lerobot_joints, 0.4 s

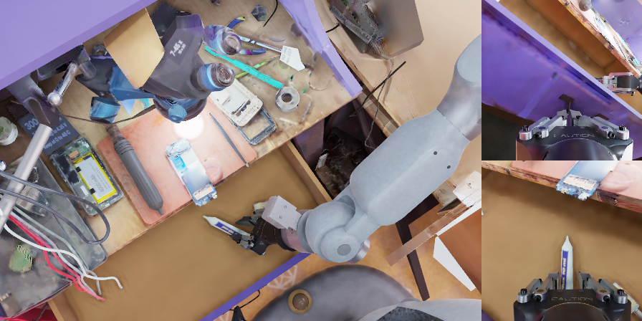R joints 8 60 -91 112 103 3 46, 350 52 -92, 41 40 -82, 50 -85 -16, 31. L joints 118 -62 -22 -115 -55 -5 11, 212 139 -78, 78 -42 -46, -1 -74 67, 6. Camera 226 121 1025, 21 -14 -97, -55 -83 0
{"right_j1.pos": 8.4, "right_j2.pos": 60.2, "right_j3.pos": -91.3, "right_j4.pos": 111.9, "right_j5.pos": 103.1, "right_j6.pos": 2.8, "right_j7.pos": 45.9, "right_grip.pos": 31, "left_j1.pos": 118.5, "left_j2.pos": -62.0, "left_j3.pos": -22.5, "left_j4.pos": -114.6, "left_j5.pos": -55.3, "left_j6.pos": -5.0, "left_j7.pos": 11.4, "left_grip.pos": 6}

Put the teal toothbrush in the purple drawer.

{"right_j1.pos": 9.9, "right_j2.pos": 58.7, "right_j3.pos": -91.3, "right_j4.pos": 113.7, "right_j5.pos": 103.2, "right_j6.pos": 2.3, "right_j7.pos": 46.0, "right_grip.pos": 32, "left_j1.pos": 118.5, "left_j2.pos": -62.0, "left_j3.pos": -22.5, "left_j4.pos": -114.6, "left_j5.pos": -55.3, "left_j6.pos": -5.0, "left_j7.pos": 11.4, "left_grip.pos": 0}
